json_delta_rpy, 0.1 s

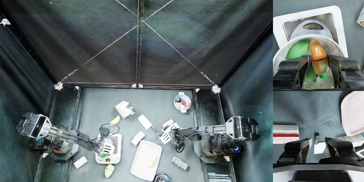R 79 -156 56, 21 39 -89, -69 71 15, 30. L -34 181 52, 12 -23 -97, -24 -95 20, 32. Camera -228 13 1254, 45 -1 -89, 2 -100 1

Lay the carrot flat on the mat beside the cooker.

{"right": {"grip": 0.45}, "left": {"position": {"x": -0.4, "y": 1.0, "z": 7.9}, "rotation": {"roll": -0.1, "pitch": 0.0, "yaw": -0.5}, "grip": 0.43}}
